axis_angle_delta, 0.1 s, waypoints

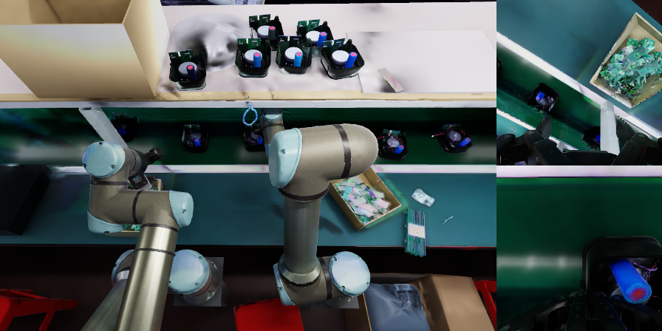R 614 -24 34, 35 0 -94, 0 100 0, 4. L 306 384 294, 47 11 -88, -50 85 -16, 88. Camera -126 37 1038, 50 2 -86, 2 -100 -2

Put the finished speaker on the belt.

right position: 0.0 0.0 -0.2; rotation: -0.13 0.34 -0.93 0.5; gripper: 1.8
left position: -0.1 0.0 0.0; rotation: -0.02 0.34 -0.94 0.2; gripper: 6.6
